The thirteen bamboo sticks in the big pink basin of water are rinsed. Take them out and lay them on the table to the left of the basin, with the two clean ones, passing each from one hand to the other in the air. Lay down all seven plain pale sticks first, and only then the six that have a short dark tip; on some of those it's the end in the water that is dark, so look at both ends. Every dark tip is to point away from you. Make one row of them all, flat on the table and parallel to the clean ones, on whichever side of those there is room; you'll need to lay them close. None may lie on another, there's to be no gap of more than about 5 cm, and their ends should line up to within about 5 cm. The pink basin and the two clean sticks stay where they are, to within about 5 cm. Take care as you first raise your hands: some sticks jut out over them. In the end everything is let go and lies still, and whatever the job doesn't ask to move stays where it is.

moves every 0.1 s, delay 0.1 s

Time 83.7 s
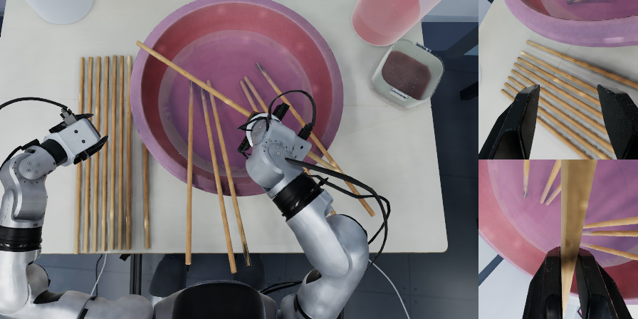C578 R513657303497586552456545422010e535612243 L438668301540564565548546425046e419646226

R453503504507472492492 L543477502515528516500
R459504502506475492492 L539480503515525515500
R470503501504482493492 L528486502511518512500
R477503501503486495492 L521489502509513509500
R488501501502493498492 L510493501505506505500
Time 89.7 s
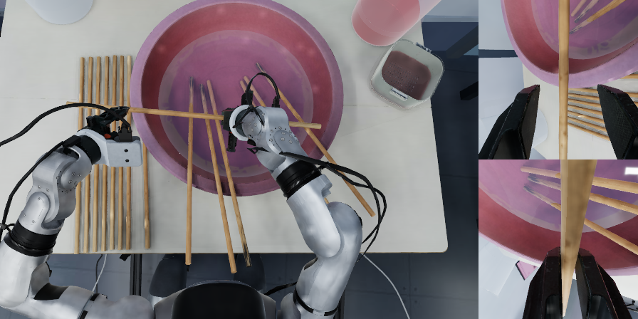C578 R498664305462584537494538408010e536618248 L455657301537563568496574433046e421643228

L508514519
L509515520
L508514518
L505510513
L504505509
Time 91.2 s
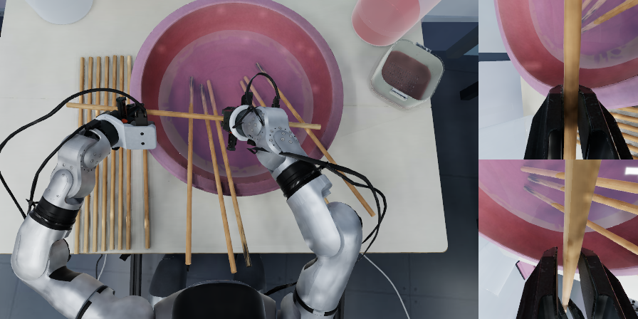C578 R498664305462584538494539408023e536618248 L459665310538563568497574433009e425648237

R500501498499500499505 L502498500
R500502498 L501498500
R500502499 L502498500
R499502498 L502498499
R503494495 L502498499
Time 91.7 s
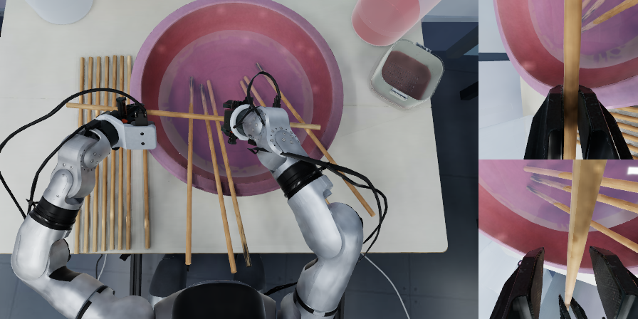C578 R499663305462584539494540408036e537617247 L459665310538563568497574433009e425648237

R506487491 L502498500
R511474482499503502500 L496501499498497498492
R514467476498506505500 L490504497496493495492
R502487479494515512500 L479509494491486491492
R487513485490521517500 L473510491488481487492
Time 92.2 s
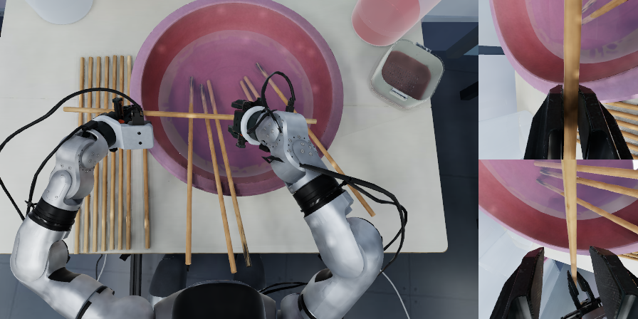C578 R502651301459580543486541410036e541613242 L456668310535565568502572430009e424649235

R478530489487525519500 L467513489486476483492
R476533488485526519500 L464515486485473482492
R477529486484526517500 L462515484485471481492
R477524483483525517500 L463514482485470481492
R478518480482524515500 L464514480486470482492
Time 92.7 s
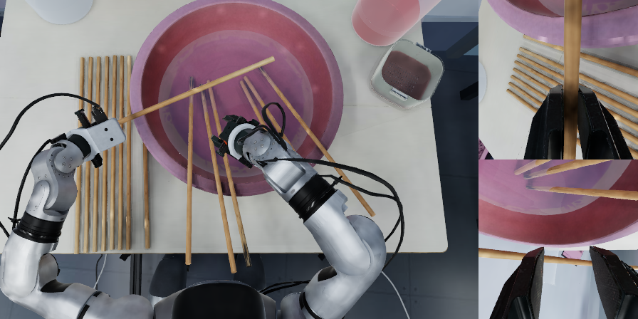C578 R496660298456576548444518419036e542614243 L439676303525573564545550426009e421648229

R480515478481523513500 L465514479487470483492
R481512476480523511500 L467515478487470485492
R483511475479523510500 L470516478487470485492
R484508475478523508500 L472519476487470487492e497506493
R487507475477524507500 L472521474487471489492e498508493
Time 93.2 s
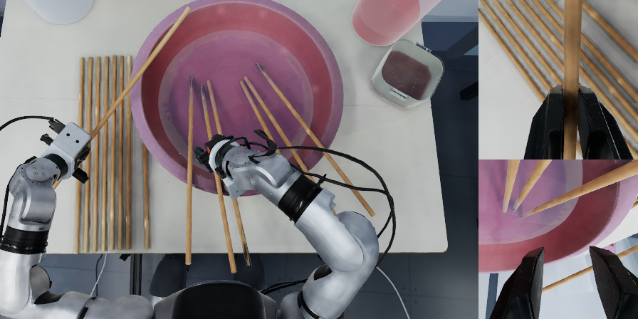C578 R490665291460580544419492442036e540614244 L425684294516580558580524445009e419648224

R490506473475524505500 L475522474488472491492
R492503473475524505500 L476522474488473492492
R493501470473521503500e496501502 L479526472487475493492
R494498469472520502500e498503503 L479527471487475495492
R494496470473515502500 L482524474488479496492
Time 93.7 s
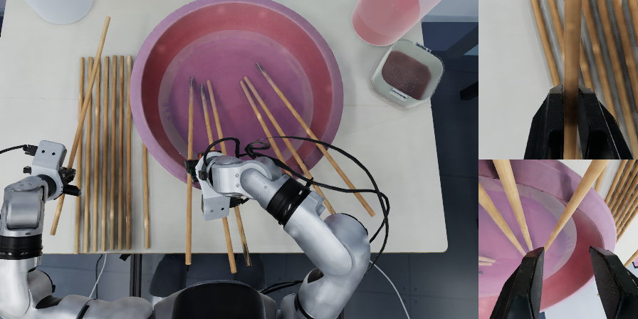C578 R488666281470591529405475479036e536612243 L413695282505589545598504481009e418652222

R495495472476512502500 L486520477490482497492
R496497477480508501500 L488514482492487499492
R497498481483505501500 L492512485494490499492e499499497
R497499489490503501500 L495505492497495500492e499495498
R497501493494501501500 L499503495
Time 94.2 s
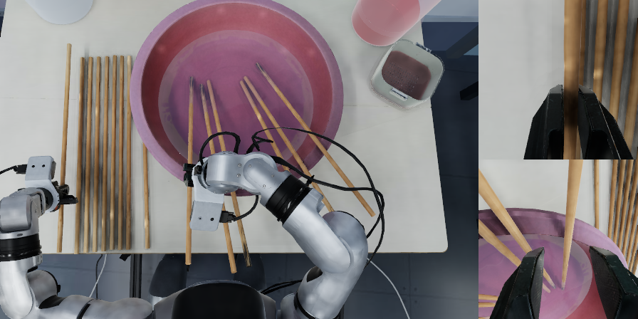C578 R488664271474596505404474507036e536613244 L407704272498595531600500508009e418656221

R496501496497500501500
R496502496
R496502497
R497502497
R497502497
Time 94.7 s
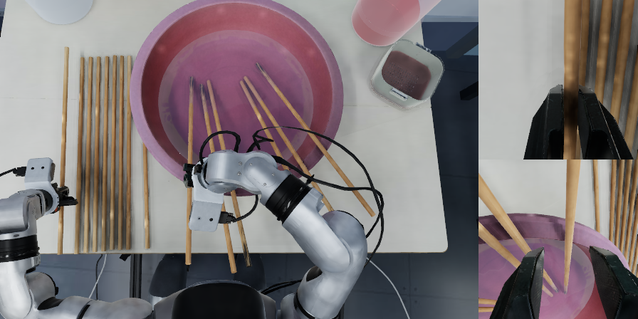C578 R488664271474597503404474508036e535613244 L406705271498595530600499509009e418655220

R497502496
R497502497
R497502497
R497502497
R497502497
R497502497
R497501497
R497501498
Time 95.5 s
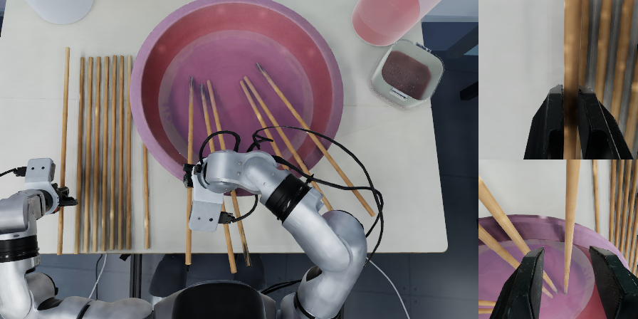C578 R487664270474597502404474508036e535614244 L407705271498595530600499509009e418655220

R498501498
R498501498
R498501498
R498501498
R498501498
R498501498
R499501498
R499501498
R498501498
R498501498
R495507497 L500504500
R492513497499498501500 L499508500
R490523496 L499515500
R490530498 L499520499500501500492
R491531498 L499520499
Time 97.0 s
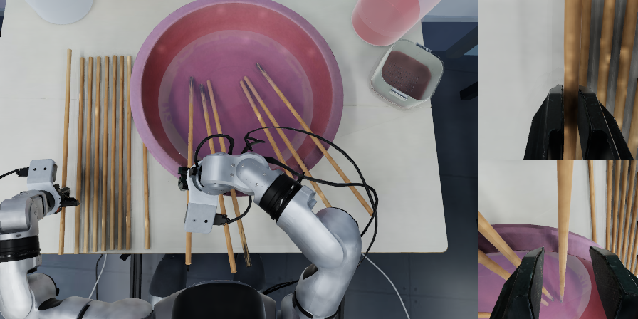C578 R485667270472596501404472507036e534614245 L407707271498595530600499508009e418656220

R492529500 L499518500
R495521500 L500513501
R497515500 L499509501
R500509500501499499464 L499505500500500500514
R501506499500499499464 L499503500500500500511
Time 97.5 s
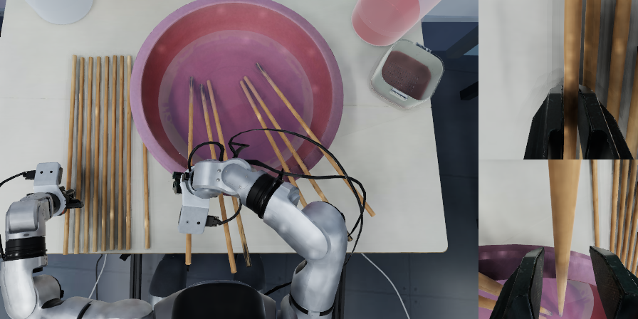C578 R481677269472596501404472507030e530617247 L406714271498595530600500508010e418659219

R501504499500499499478 L500501501500500500508
R501503499500500500492 L500502499
R501503499500500499492 L500502499
R501503498500499499492
R501493498498500502492 L500493499
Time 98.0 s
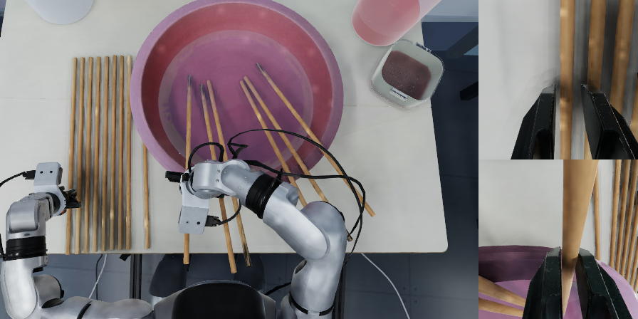C578 R481678269472596502404472507010e530617248 L406714271498595531600500508019e418659219

R501484498496502504492 L501484499
R499463494496504508492 L502465501501500497527
R496447490498505511492 L504452504504501494527e497467497
R489441495506506511492e516484483 L507453511511499486516e497471494
R483446501512508509492e506485484 L512463517517497478500
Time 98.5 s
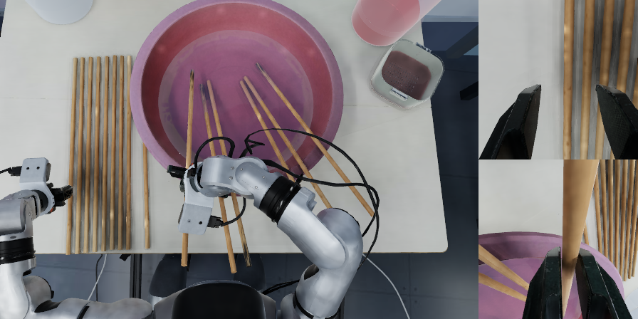C578 R481665269464593502408464513010e534614244 L405701272499594534600498507045e417652219

R467464517520508508492 L514471524522494473500
R456479529524507507492 L509467528525491473500
R445505535522503510492 L511455529526490473500
R440517536519500512492 L514444528526491473500
R437529531515498515492 L520436531525492474500
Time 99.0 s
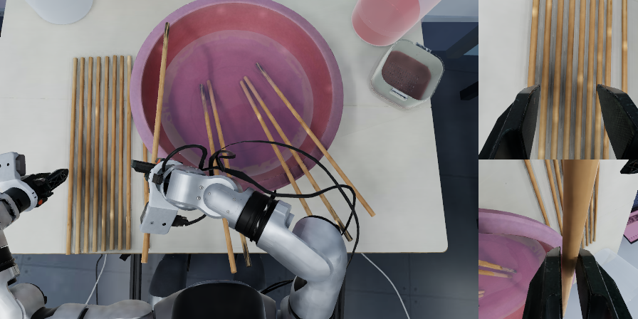C578 R464657275454584528413451507010e525613242 L409687281524574562591461511046e417649217

R436532528514497517492 L524435532523493475500
R440526522514497519492e465544514 L529451531516496478500
R443519517514496519492e468546508 L529467527510498482500
R455504510513496517492 L525485520503500487500
R464496505512497513492 L520495513500501491500
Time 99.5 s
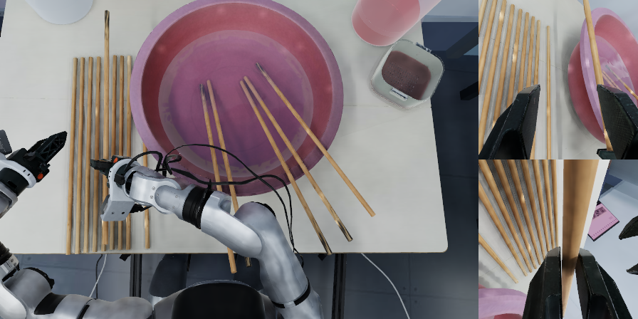C578 R437673281434566536427432493010e508630247 L419665295536545582575434504046e418652221

R483491507508499508492 L512499506499501495500e505508512
R492495504504500504492 L507501502499501497500e503508508
R500495505502501502492 L503499500
R501498503
R500498503 L503499501
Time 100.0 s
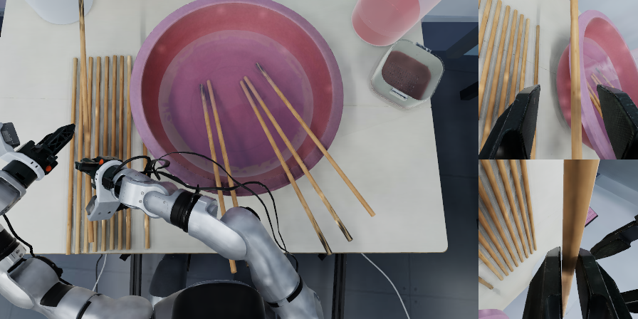C578 R430672282428557540434426486010e504635246 L422665298538544581571430505046e419654225

R500499502 L503499501
R500498502 L503500501
L504500500
L504500500
L504500500
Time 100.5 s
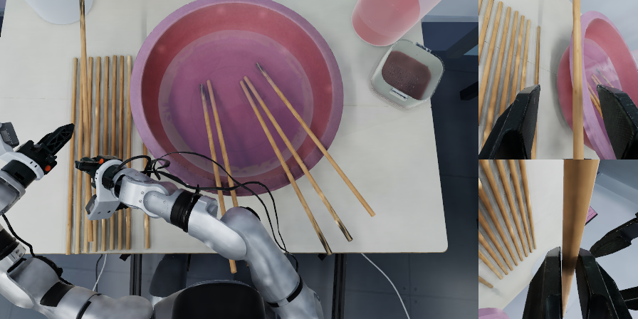C578 R430672283428557540434426486010e504635246 L422665298537544582571430505046e419654225

L505500500
L505499500
L505499500
L505499500
L505499500
